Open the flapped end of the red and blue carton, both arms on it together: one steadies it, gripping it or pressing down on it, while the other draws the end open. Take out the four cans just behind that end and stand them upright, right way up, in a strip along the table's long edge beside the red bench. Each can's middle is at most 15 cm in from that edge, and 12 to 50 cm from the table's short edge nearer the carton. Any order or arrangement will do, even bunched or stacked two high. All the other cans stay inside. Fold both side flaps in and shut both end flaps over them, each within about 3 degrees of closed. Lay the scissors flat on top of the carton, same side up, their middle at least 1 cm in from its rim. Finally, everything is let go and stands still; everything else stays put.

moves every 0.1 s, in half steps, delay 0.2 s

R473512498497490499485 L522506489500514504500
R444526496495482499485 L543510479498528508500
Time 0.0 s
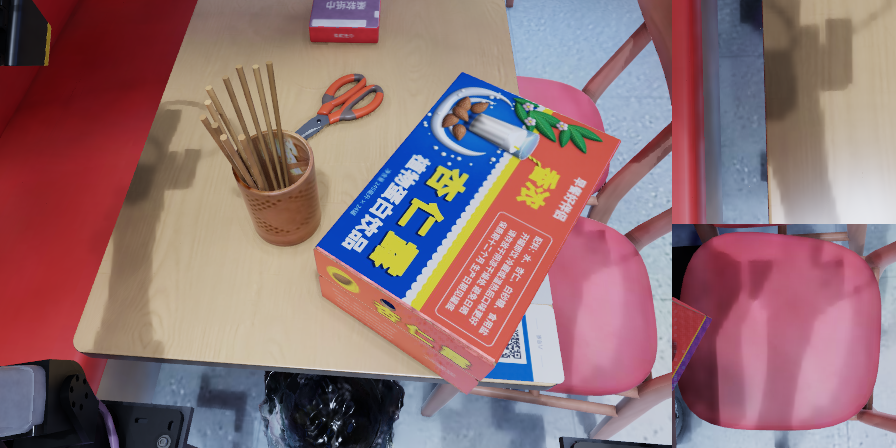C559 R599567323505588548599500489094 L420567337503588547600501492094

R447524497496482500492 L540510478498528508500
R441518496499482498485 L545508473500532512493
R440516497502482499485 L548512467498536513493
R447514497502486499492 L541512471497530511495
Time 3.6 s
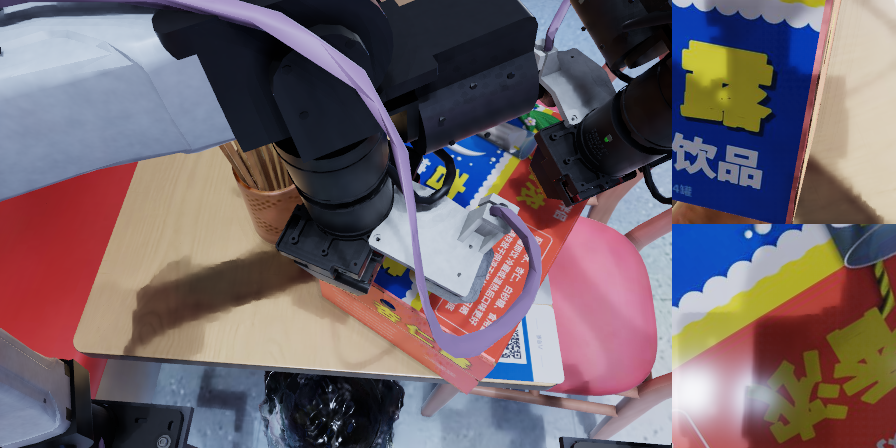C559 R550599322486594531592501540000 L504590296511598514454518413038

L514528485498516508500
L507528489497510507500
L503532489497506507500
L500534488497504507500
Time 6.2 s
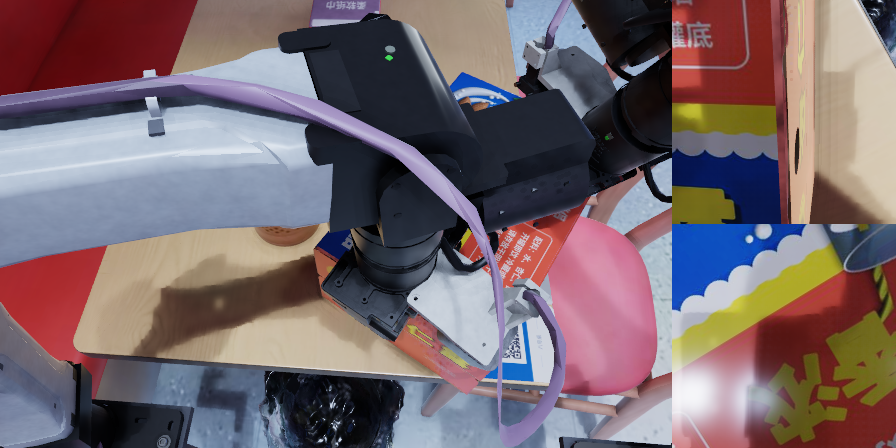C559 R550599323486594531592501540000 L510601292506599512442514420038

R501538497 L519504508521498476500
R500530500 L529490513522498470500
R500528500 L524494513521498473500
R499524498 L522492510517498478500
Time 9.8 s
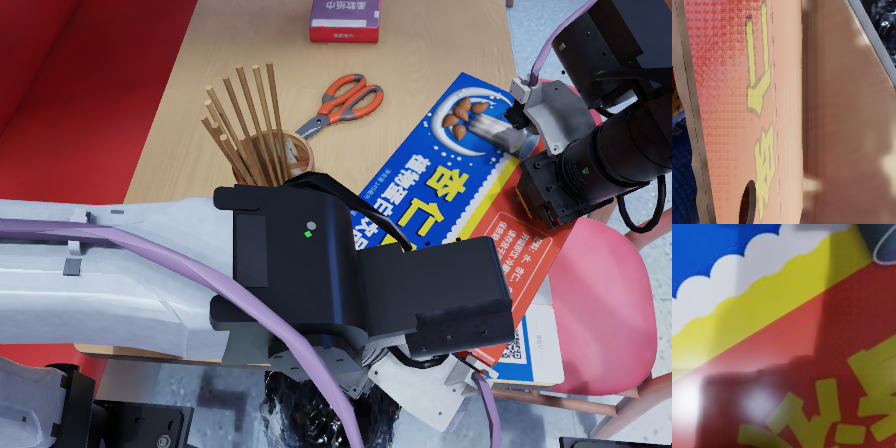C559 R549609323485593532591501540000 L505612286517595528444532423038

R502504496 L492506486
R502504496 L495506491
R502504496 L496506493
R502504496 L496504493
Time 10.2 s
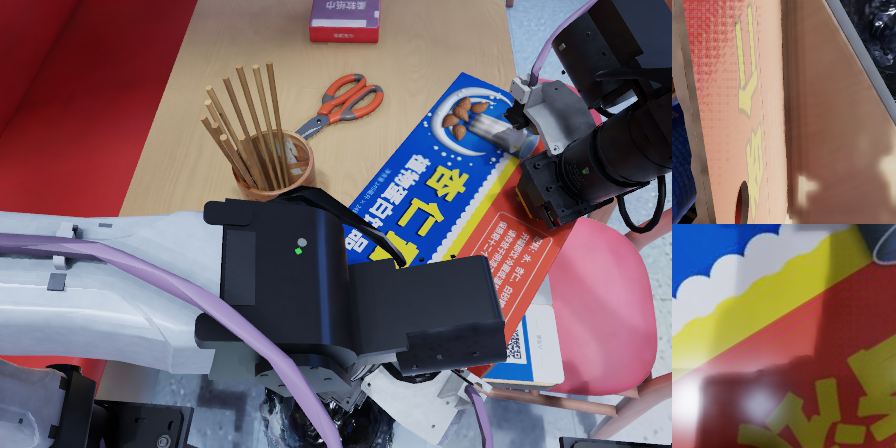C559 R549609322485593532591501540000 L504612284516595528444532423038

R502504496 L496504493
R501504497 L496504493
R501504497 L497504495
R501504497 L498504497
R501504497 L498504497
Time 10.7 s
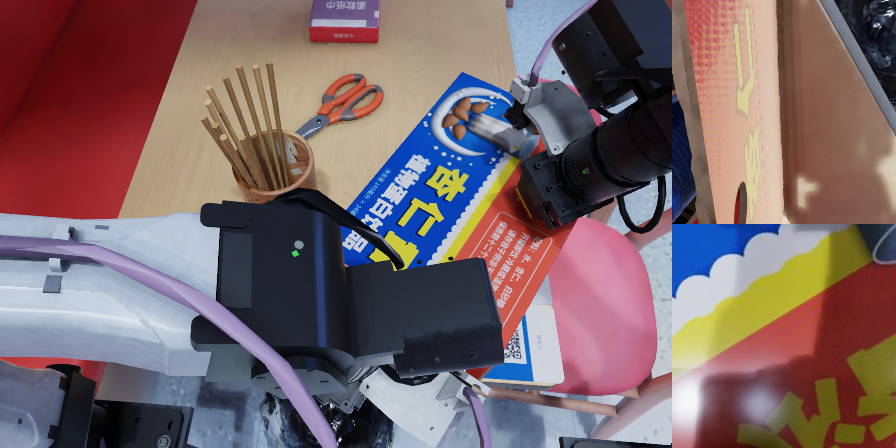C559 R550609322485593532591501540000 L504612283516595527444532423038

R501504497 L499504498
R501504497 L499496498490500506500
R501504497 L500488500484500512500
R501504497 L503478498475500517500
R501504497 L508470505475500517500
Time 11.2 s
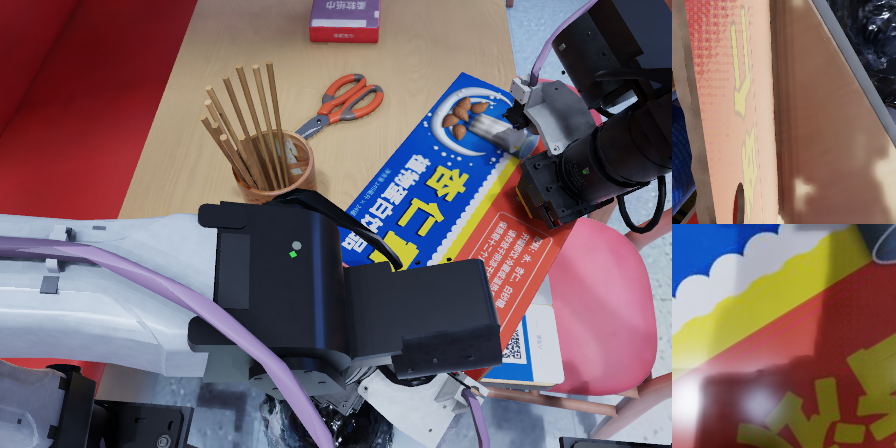C559 R550609322485593532591501540000 L503612282515596525444529422038

R501504497 L511474510481502511500
R501504497 L511478514491504505500
R501504497 L511486519497504502500
R501504497 L519486524
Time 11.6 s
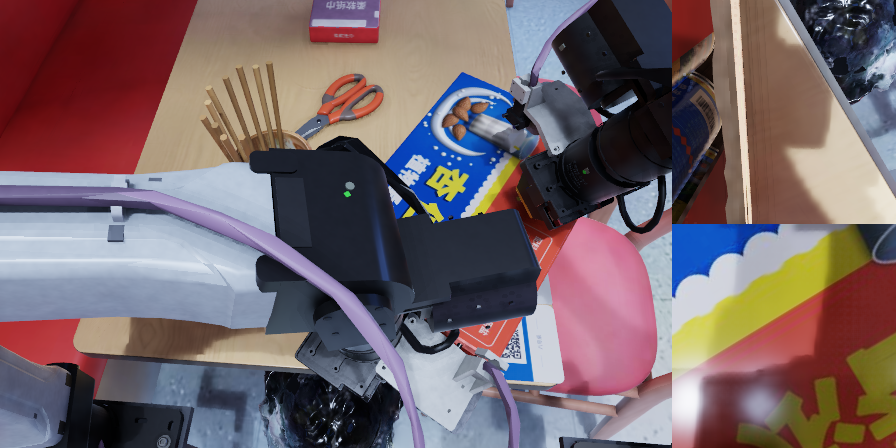C559 R550609322485593532591501540000 L504611283507599513444515419038

R501504497 L521502523
R501504497 L519516519502504496500
R501504497 L512526509504504495491
R501504497 L508532505504504495491
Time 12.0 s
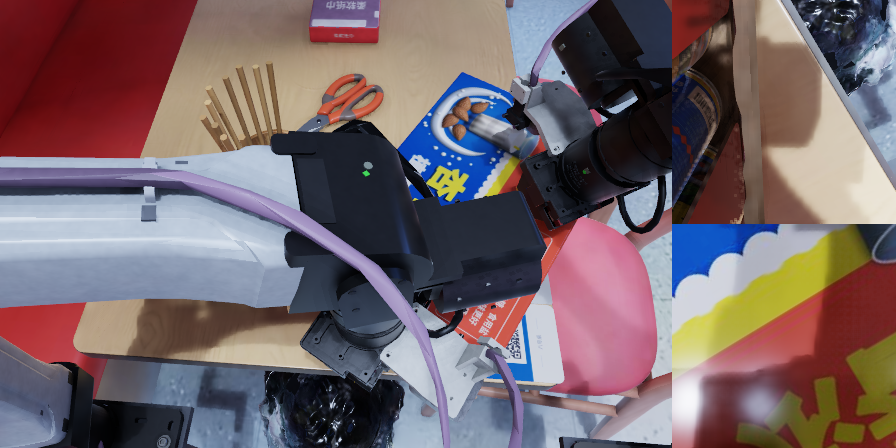C559 R550609322485593532592501540000 L504612284504599511443512419038

R501504497 L509518504503502493480
R501504497 L517498506504502491484
R501504497 L518488503511502487485
R501504497 L511488498516502484493
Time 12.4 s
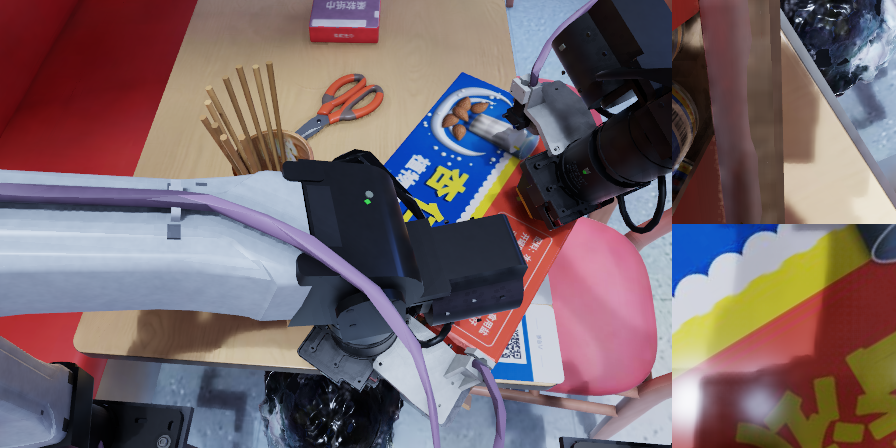C559 R550609322485593532592501540000 L503618284503599511443510419019

R501504497 L499496487528502476500
R501504497 L494504478537500468500
R501504497 L491508473542500465500
R501504497 L491510473542498465500
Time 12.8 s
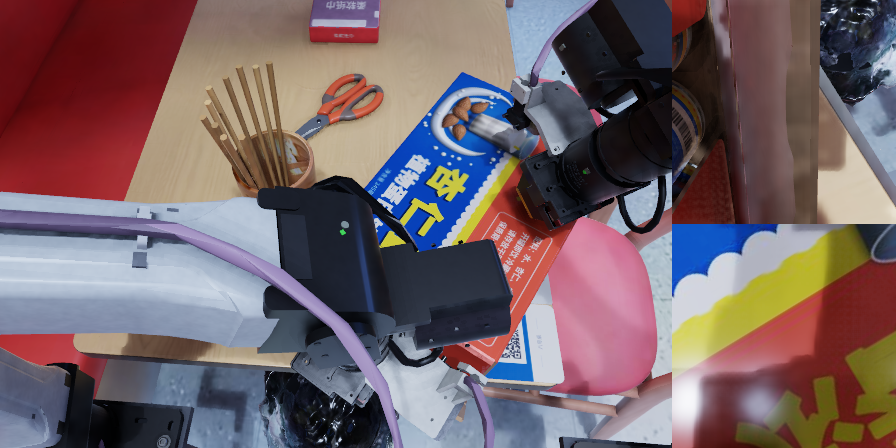C559 R550609322485593532592501540000 L502619282509598518442520421008

R501504497 L492512475540498466500
R501504497 L492514475539498465500
R501504497 L493516474539498465500
R501504497 L494518475539498465500
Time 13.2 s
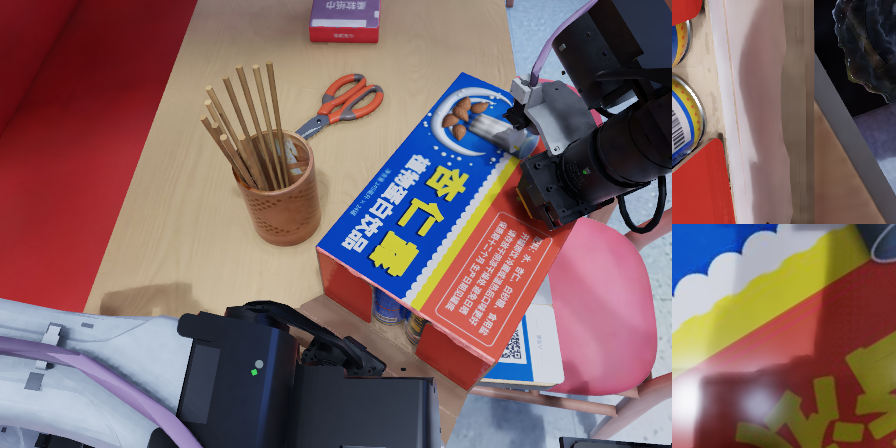C559 R550609322485593532592501540000 L498624277524589539447546429008

R501504497 L496520477539498465500
R501504497 L496520477539500465500
R501504497 L496524477540500466500
R501504497 L497526479539500465500
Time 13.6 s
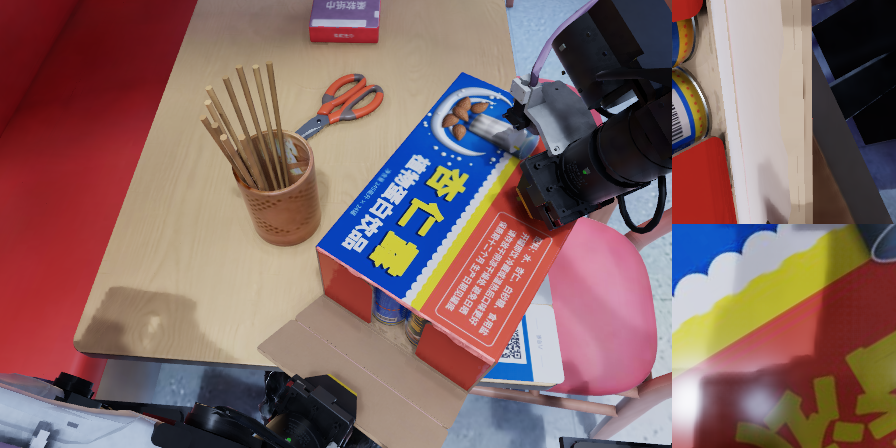C559 R550609322485593532592501540000 L496630274538573557456568442008

R501504497 L488502465525498476500
R501504497 L479474454509498483500
R501504497 L481456457493490485500
R501504497 L493448476485480479500
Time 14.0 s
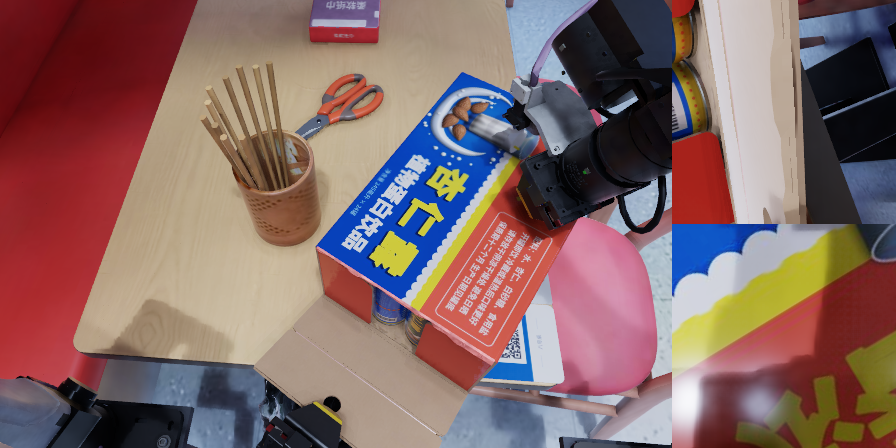C559 R550609322485593532592501540000 L492635269546557568463582456006

R501504497 L503450498480468470500
R501504497 L500500500500500500500
R501504497 L500500500500500500500
R501504497
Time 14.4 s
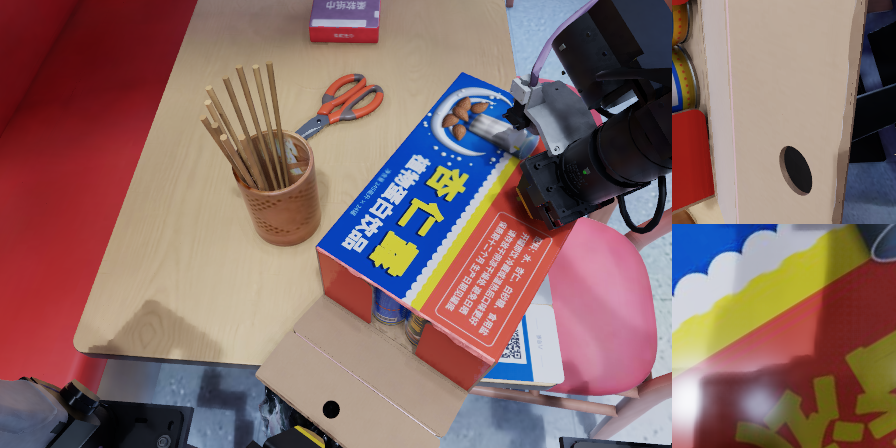C559 R550609322485593532592501540000 L490632265545560566470580449005

R501504497 L511488498
R501504497 L513484499503500493500
R501504497 L513484499503500493500
R501504497 L513484499503500493500
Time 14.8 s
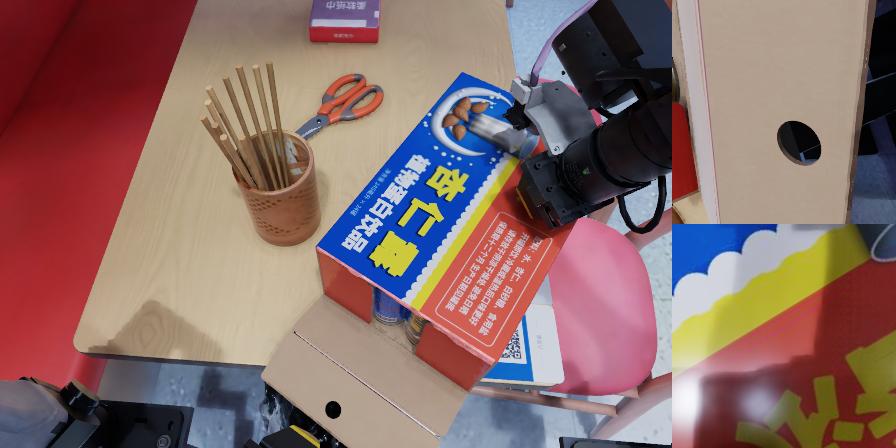C559 R550609322485594532592501540000 L488634265544562566467579448005

R501504497 L513484499503500493500
R501504497 L513484499503500493500
R501504497 L513484499503500493500
R501504497 L512486500503500493500
R501504497 L507488500504500495500
R501504497 L504492502
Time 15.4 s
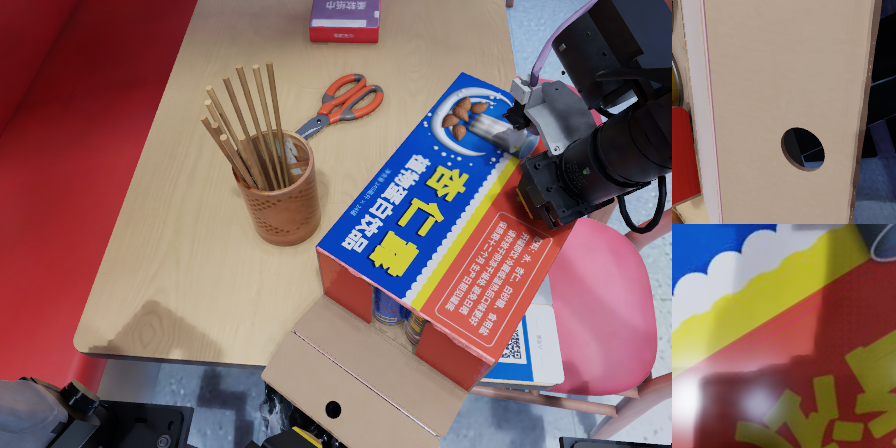C559 R550609322485594532592501540000 L489633264544561565468579448005

R501504497 L509488507496492489500
R501504497 L512482512489486481500
R501504497 L516476516482478474500
R499504498 L521472515477476469500
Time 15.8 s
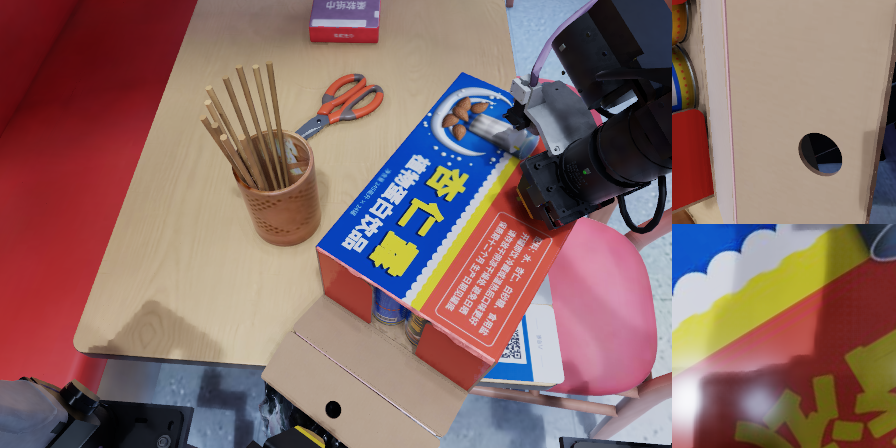C559 R550609322485594532592501540000 L490632265545559567470580449005

R499504498 L524472513476476468500
R499504498 L524474513475476466500
R501504497 L525476511475474466495
R499504498 L525476511475474466495
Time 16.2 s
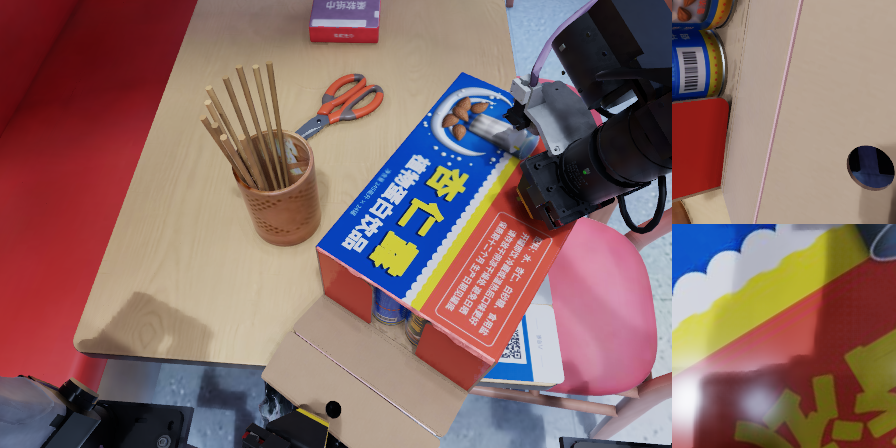C559 R550609322485594532592501540000 L492628268545559567484579441005

R499504498 L521484504480482475500
R499504498 L513490499484490481500
R499504498 L509496495488496488500
R499504498 L508498493490496492500
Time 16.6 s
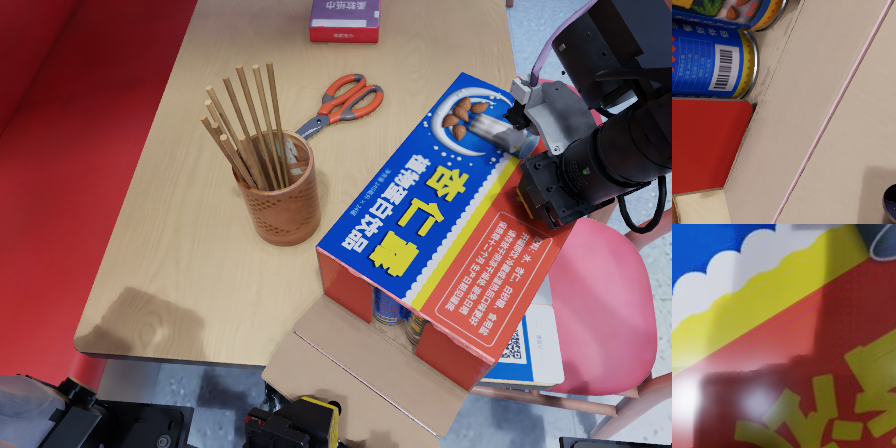C559 R550609322485594532592500540000 L494625271545559567503574433000

R499504498 L506500494491498493500
R499504498 L506502494492498495500
R499504498 L504502495492498495500
R499504498 L504502495493500497500
